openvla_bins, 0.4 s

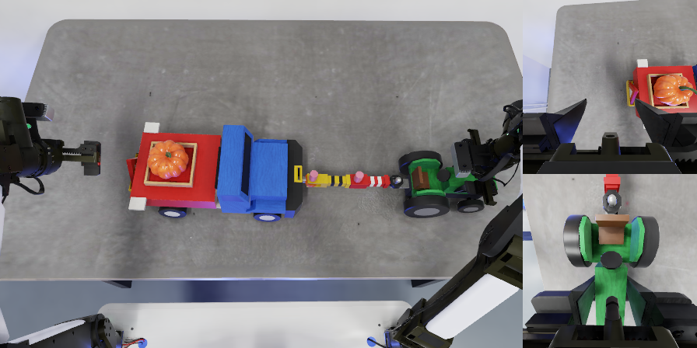R 436 13 819, -17 39 90, 5 -91 41, 46. L -358 -35 701, 2 -10 100, 100 5 -1, 88. Camera 835, 1 -41 -91

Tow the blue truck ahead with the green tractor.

127 128 127 128 124 129 114 128 128 128 128 128 128 255
